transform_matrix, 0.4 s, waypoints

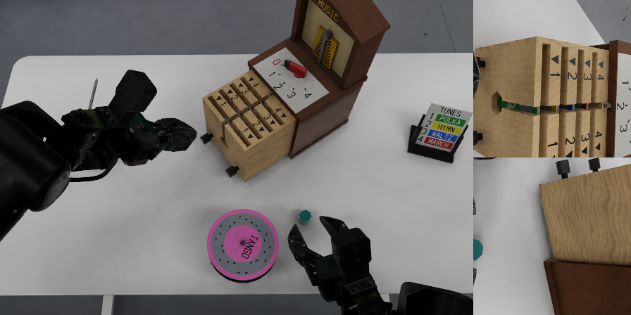R 384 -137 63, 79 23 -56, 29 -96 2, 47. L 542 91 135, 43 -61 -67, -82 -58 0, 0. Camera 139 -4 858, 44 1 -90, 0 -100 -1
right matrix: 0.533 0.292 0.794 0.384 0.178 -0.956 0.232 -0.137 0.827 0.018 -0.562 0.063; gripper: 0.047
left matrix: 0.388 -0.816 0.429 0.542 -0.546 -0.578 -0.606 0.091 0.742 0.001 -0.670 0.135; gripper: 0.000

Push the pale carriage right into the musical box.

right matrix: 0.501 0.236 0.833 0.376 0.136 -0.972 0.193 -0.145 0.855 0.017 -0.519 0.049; gripper: 0.048
left matrix: 0.387 -0.815 0.431 0.548 -0.546 -0.580 -0.605 0.082 0.743 -0.001 -0.669 0.134
